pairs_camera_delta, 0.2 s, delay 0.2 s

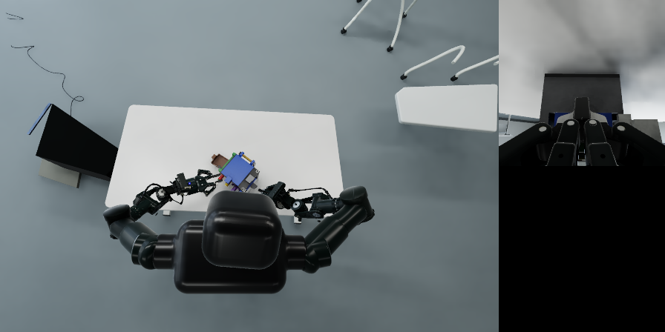R 56 125 1238, -57 -20 80, -62 75 -25, 3. L -146 59 1205, 90 -25 35, 36 89 -29, 29. Camera 1283, 1 -31 -95

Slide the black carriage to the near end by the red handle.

R: position x=+4 y=+6 z=+0 rotation rx=-0.5 ry=+0.1 rz=+0.0 | L: rotation rx=+0.0 ry=+0.1 rz=+0.0 grip=-1
